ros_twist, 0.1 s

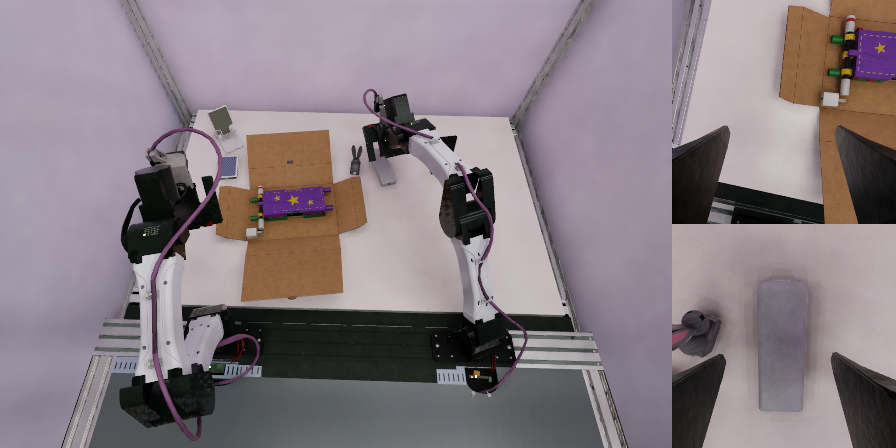R 556 -101 72, 60 20 -77, 30 -95 -1, 85. L 235 357 230, 76 17 -63, 22 -98 1, 86. Camera -187 29 930, 49 1 -87, 3 -100 0

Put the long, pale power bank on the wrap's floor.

right_twist: {linear: {x: 0.000, y: 0.000, z: 0.000}, angular: {x: 0.00, y: 0.00, z: 0.00}}
right_gripper: {position: 0.086}
left_twist: {linear: {x: 0.000, y: 0.000, z: 0.000}, angular: {x: 0.00, y: 0.00, z: 0.00}}
left_gripper: {position: 0.087}
